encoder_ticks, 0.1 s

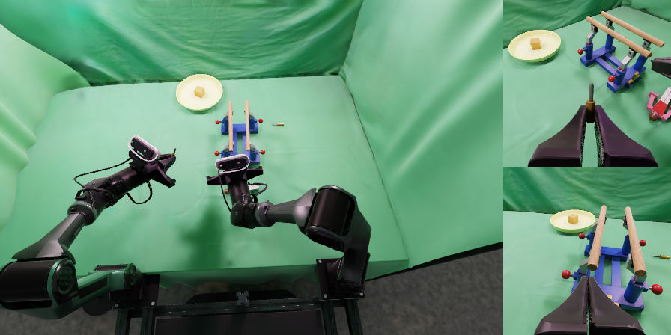R joints 63 108 -51 72 -54 -37, 326 5 124, 92 18 -35, 19 -98 0, 0. L joints 2 76 -31 83 -36 -63, 318 182 155, 67 -55 -51, -63 -78 1, 9. Camera -89 -36 883, 45 -2 -89, -3 -100 1
2769,3282,1473,2863,1429,1626,0,2068,2912,1695,2988,1634,1336,9

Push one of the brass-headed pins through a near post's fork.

2768,3281,1470,2865,1426,1623,0,2068,2912,1695,2988,1634,1336,0
